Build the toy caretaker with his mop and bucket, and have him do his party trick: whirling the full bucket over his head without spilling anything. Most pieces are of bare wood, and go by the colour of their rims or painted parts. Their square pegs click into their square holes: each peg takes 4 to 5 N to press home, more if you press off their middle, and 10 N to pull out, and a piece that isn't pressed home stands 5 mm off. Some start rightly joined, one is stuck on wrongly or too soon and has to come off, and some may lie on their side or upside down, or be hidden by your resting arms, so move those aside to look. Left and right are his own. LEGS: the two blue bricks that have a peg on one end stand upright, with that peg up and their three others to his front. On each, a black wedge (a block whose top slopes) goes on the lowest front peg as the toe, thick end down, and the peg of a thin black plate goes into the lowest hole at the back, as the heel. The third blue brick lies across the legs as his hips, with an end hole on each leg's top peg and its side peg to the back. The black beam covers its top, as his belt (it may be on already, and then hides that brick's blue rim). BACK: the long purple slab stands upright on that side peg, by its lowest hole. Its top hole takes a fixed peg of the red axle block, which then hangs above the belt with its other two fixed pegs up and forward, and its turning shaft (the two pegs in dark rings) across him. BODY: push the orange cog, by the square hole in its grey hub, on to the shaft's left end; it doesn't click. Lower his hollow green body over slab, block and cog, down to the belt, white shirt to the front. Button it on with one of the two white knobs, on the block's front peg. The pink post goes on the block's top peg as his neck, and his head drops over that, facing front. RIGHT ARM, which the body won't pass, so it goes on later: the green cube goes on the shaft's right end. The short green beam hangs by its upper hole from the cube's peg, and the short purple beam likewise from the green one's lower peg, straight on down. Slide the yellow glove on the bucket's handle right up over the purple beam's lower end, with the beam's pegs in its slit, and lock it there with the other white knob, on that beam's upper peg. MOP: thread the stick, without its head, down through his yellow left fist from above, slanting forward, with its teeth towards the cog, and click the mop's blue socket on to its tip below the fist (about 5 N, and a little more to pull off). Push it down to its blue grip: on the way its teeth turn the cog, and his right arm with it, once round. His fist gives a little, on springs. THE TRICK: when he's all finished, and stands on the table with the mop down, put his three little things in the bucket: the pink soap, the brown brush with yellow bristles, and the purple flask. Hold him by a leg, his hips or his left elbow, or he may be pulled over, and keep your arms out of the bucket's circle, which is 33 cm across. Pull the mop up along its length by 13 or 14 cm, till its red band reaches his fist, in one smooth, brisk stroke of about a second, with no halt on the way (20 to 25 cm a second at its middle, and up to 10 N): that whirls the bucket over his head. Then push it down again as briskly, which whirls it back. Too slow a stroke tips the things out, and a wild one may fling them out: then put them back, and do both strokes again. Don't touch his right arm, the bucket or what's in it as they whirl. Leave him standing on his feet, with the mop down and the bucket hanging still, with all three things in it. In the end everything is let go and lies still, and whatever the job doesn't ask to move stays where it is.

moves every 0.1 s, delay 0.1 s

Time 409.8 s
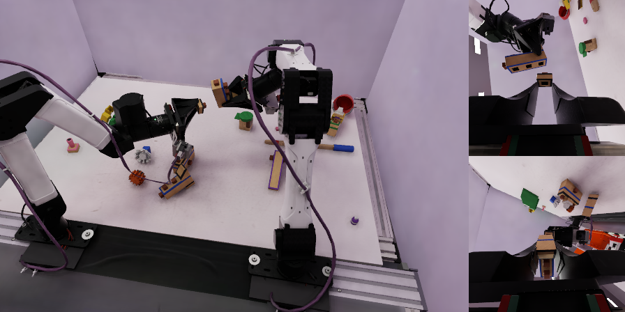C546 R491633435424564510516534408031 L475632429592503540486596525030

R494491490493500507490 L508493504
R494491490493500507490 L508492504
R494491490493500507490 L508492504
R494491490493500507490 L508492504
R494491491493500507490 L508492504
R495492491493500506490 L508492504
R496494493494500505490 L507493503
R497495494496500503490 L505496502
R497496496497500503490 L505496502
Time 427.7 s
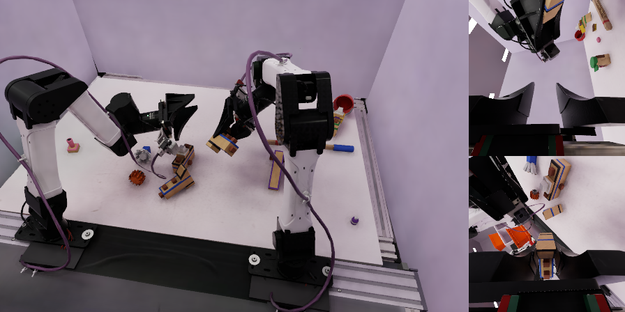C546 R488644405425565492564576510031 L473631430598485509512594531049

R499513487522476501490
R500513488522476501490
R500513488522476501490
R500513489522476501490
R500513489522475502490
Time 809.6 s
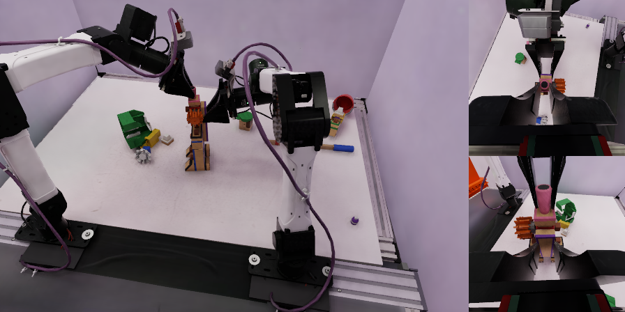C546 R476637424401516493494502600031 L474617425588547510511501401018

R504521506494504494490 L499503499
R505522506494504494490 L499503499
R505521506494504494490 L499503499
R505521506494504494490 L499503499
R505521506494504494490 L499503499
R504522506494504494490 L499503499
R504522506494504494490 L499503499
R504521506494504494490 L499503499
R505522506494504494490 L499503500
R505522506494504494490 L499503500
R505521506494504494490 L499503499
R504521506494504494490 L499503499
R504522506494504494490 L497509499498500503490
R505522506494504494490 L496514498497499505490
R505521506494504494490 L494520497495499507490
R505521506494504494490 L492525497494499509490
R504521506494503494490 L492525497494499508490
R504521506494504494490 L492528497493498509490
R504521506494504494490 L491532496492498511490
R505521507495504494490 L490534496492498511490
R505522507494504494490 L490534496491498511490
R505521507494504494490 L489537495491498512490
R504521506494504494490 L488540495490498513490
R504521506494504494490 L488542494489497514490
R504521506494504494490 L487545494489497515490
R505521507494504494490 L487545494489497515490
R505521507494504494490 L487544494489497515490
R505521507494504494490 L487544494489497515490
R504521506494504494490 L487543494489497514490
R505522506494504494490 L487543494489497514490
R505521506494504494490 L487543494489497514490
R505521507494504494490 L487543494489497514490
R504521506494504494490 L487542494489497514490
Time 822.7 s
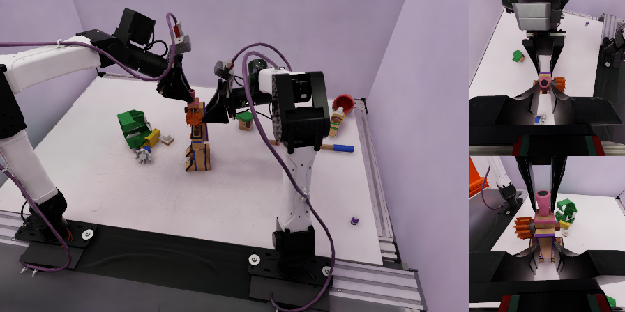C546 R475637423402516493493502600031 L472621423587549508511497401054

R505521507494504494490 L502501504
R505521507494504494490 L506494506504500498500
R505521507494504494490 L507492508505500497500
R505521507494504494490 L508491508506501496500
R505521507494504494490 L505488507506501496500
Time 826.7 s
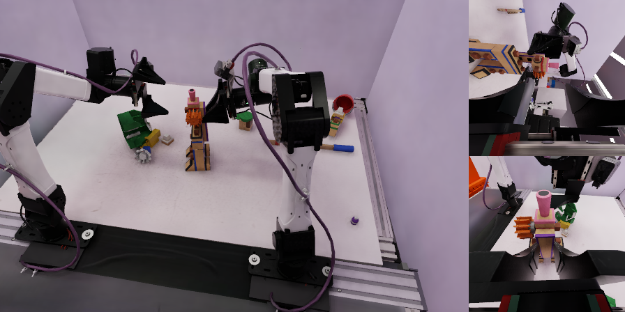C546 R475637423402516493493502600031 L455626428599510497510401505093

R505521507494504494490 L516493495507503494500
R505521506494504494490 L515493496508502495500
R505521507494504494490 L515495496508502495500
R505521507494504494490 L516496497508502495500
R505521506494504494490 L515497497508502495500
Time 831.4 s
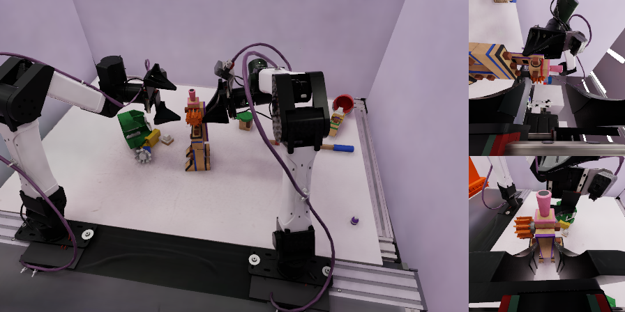C546 R475637424402516493493502600031 L462627425600504494504400505093

R505521506494504494490 L502495502503501498500
R505521507494504494490 L502495502
R505521506494504494490 L501494502
R505521506494504494490 L501494502
R505521506494504494490 L501494502
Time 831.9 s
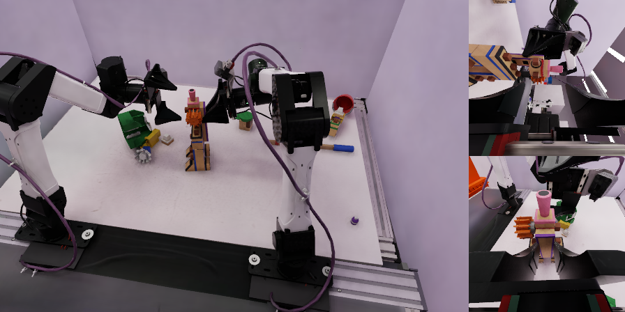C546 R475637424402516493493502600031 L462627425600503494503400504093

R505521506494504494490 L501494502
R505521506494504494490 L501495502
R505521506494504494490 L501495502
R505521506494504494490 L501495502
R505521506494504494490 L501495502
R505521507494504494490 L501495502
R505521506494504494490 L501495502
R505521506494504494490 L501495502
R505521506494504494490 L501495501
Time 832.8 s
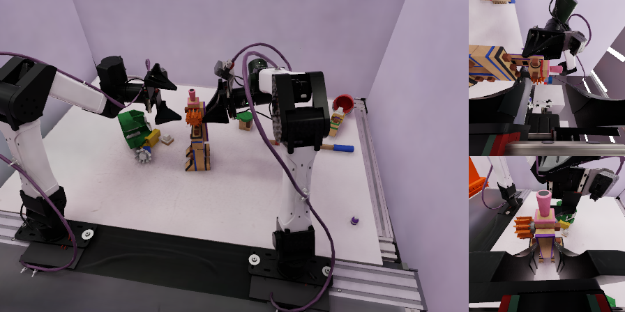C546 R475637424402516493493502600031 L463626425600503494503400503093

R505521506494504494490 L501497500
R505521506494504494490
R505521506494504494490
R505521506494504494490
R505521506494504494490 L510500499501499500500
R505521506494504494490 L518500498502499499500
R505521506494504494490 L524500498
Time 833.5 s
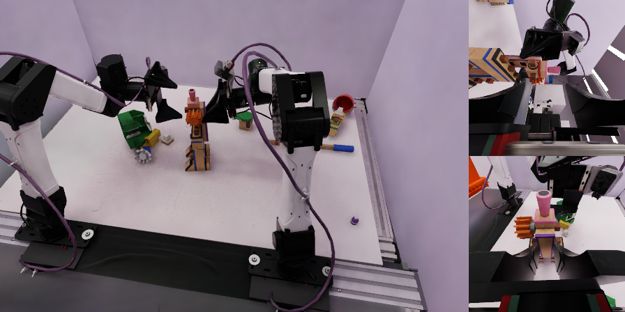C546 R475637424402516493493502600031 L465626425600502492502400502093

R505521506494504494490 L522501501502498498500
R505521506494504494490 L514501504501496498500
R505521506494504494490 L510500506501496499500
R505521506494504494490 L509498505501496499500
R505521506494504494490 L510498503
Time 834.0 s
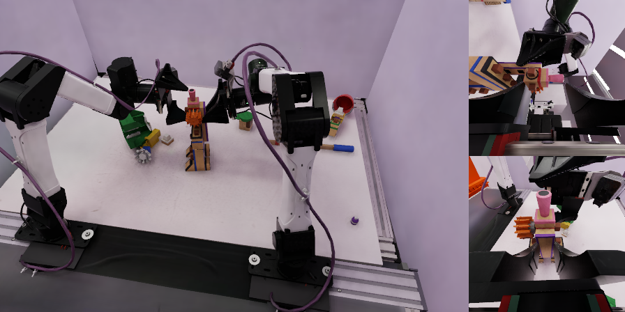C546 R475637424402516493493502600031 L471626424600501493501400500093

R505521506494504494490 L511499503
R505521506494504494490 L511500503
R505521506494504494490 L510500504
R505521506494504494490 L508500503
R505521506494504494490 L505501503
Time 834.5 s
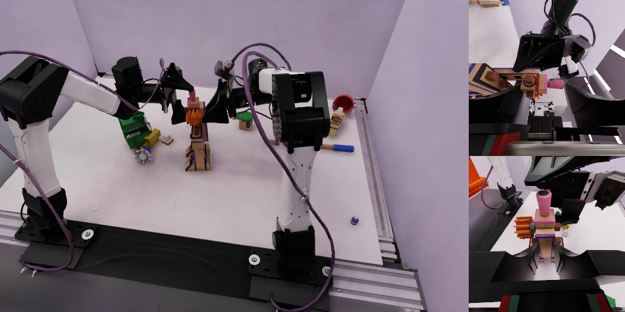C546 R475637424402516493493502600031 L475626424600500493500400500093

R505521506494504494490 L502501503
R505521506494504494490 L501501504
R505521506494504494490 L500501504
R505521506494504494490 L501501503
R505521506494504494490 L500501503
R505521506494504494490 L500501503
R505521506494504494490 L500501503
R505521506494504494490 L500501503
R505521506494504494490 L500501503
R505521506494504494490 L500501503
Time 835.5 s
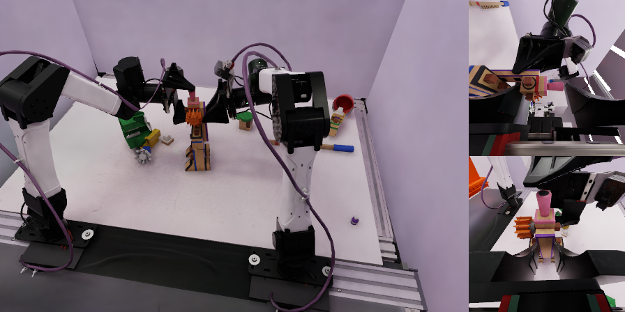C546 R475637424402516493493502600031 L475626424600500494500400500093

R505521506494504494490 L500501502
R505521506494504494490
R505521506494504494490
R505521506494504494490
R505521506494504494490
R505521506494504494490 L500503501500500501474
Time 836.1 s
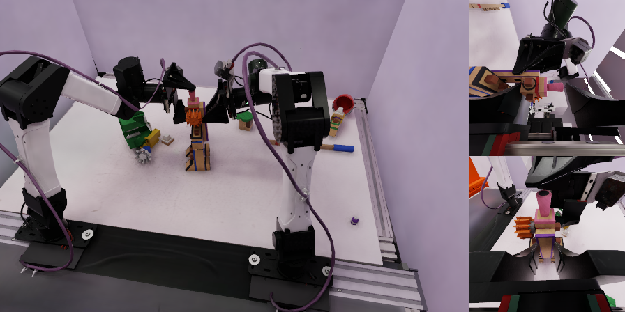C546 R475637424402516493493502600031 L475626424600500495500400500093

R505521506494504494490 L500504500500500501474
R505521506494504494490 L500504500500500501480
R505521506494504494490 L499501500501500500489
R505521506494504494490 L499501500501500500489
R505521506494504494490 L499501500501500500489
R505521506494504494490
R505521506494504494490
R505521506494504494490
R505521506494504494490
R504516504495503496490
R503510503497502497490
R502505501499501498490
R502499500500500499490
R502500500500500499519
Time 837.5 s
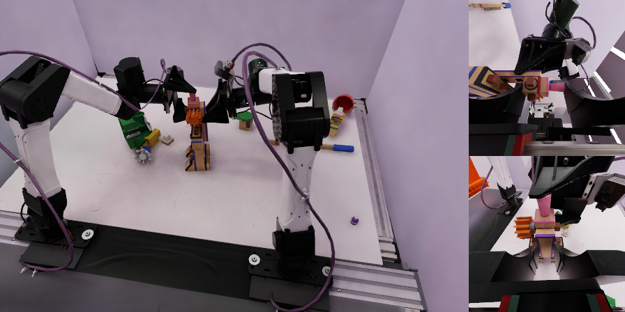C546 R475637424401516493493501600031 L476626425600501495501400500078

R502499501501500499519
R501499501500500500517
R499490502504499503500
R498483502506498505500
R498482502506498506500
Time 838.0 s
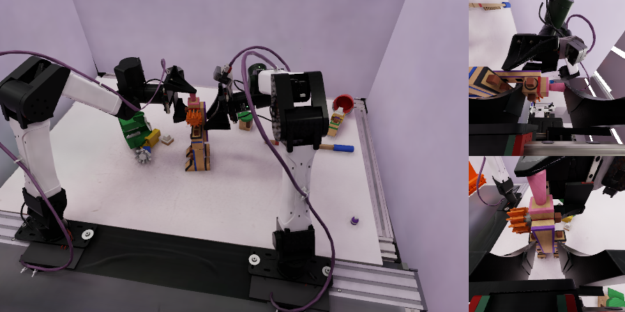C546 R476642423403522494495507600049 L476626424600501494501400499078

R498481502506498506500
R501480502506498506500
R505479502506498506500
R511478503506498506500
R516476505507498507500
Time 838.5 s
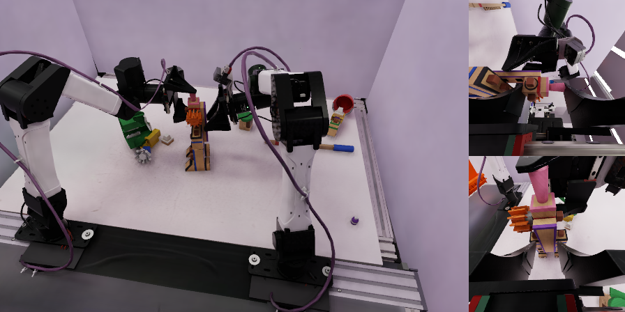C546 R477643422403523493495509599049 L476626424600501494501400499078

R520473507508499507500
R521471505508498508500
R522467501507499506500
R524464500506499505500
R522455493505502500500 L500487499501500499490
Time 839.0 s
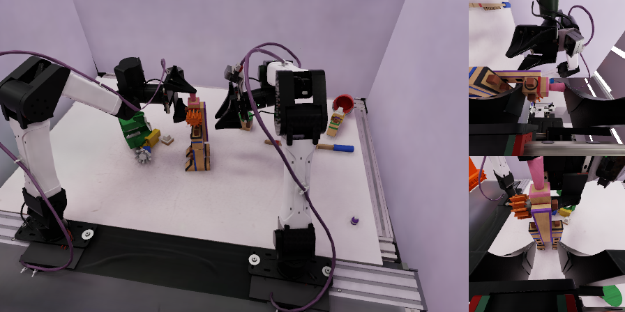C546 R486641424403524492494507600049 L476626424600501494501400499078

R519447490504504495500 L500472499503500498490
R516442486503508491500 L500467500503494497490
R515432486505510488500 L501462501503487497490
R516424487507515488511 L501461502504480495490
R518426489507518488511 L500463502505477494490
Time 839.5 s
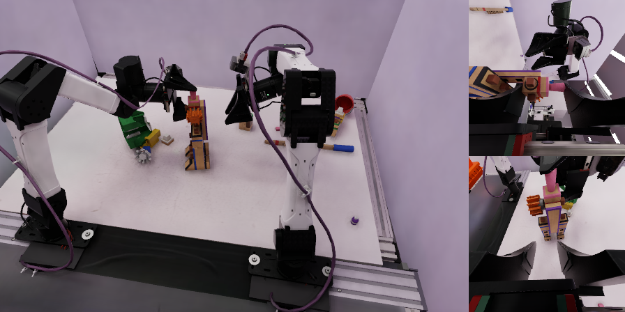C546 R493630419408539497501510600052 L476624426600502503502400500078

R519431490505522490508 L500468501504476493490
R519434492505524492500 L501472504503476493490
R514446497506519496500 L499473505503481493490
R513444496508520498500 L499468506504480492490
R513442495509522499500 L498464506505479491490
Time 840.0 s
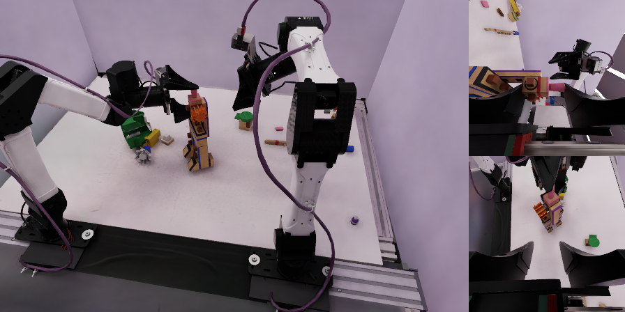C546 R500616413417554516525510596060 L476623426596503526503400501078

R511447497509518500500 L497464503506483491490
R506453498511512502500 L497462502506482490490
R501463502510506504500 L496461504506480489490
R499472505509503505500 L495461504505476488490
R498473505510501505500 L495459502505475488490
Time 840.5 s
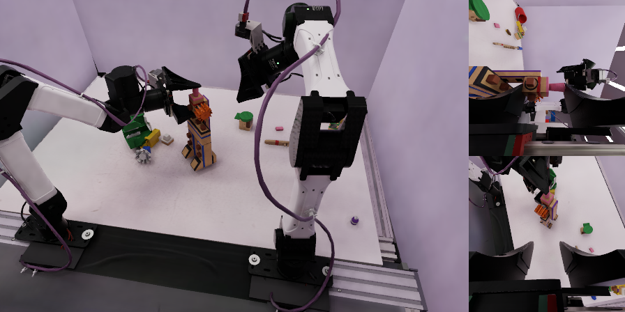C546 R503609411423558528540509591060 L477624427588504547504400501078

R498473506511500505500 L494456504505474487490
R497472505511500505500 L492455507505473486490
R497472505511500505500 L490457509505472486490
R497472505511500505500 L489459509504471485490
R497472505512499505500 L488459508504471485490
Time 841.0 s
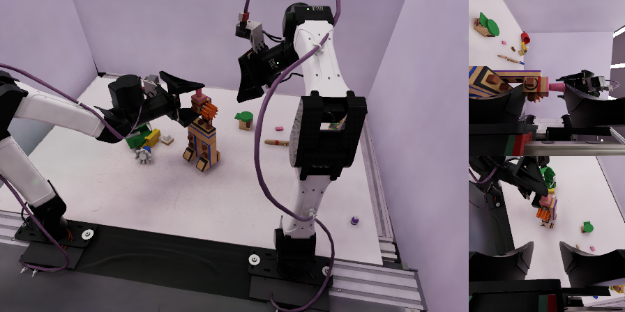C546 R503610411424558528541509591060 L478623427572504569504400501078

R497472505512499505500 L488458508504471485490
R497473504511499505500 L487458508504471484490
R496474503511499505500 L486459509503471484490
R496474502510498505500 L487461510503471484490
R496474501510498505500 L489462511503471484490
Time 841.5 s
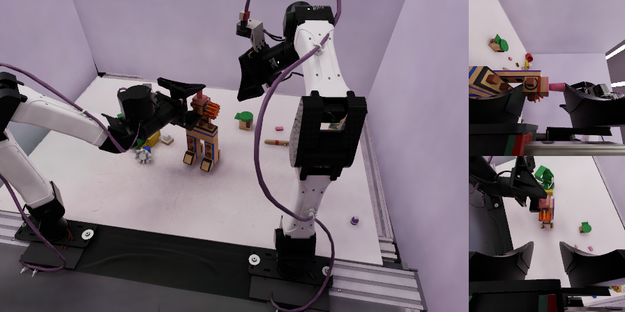C546 R503609413424558530541508591060 L476624427549504587505400502078

R496475500510498505500 L492462511503471484490
R495475500509498505500 L493460510503471483490
R495476500509498505500 L493462508504478483490
R495476500509498505500 L492467507504485483490
R495476500509498505500 L492472506504491483490
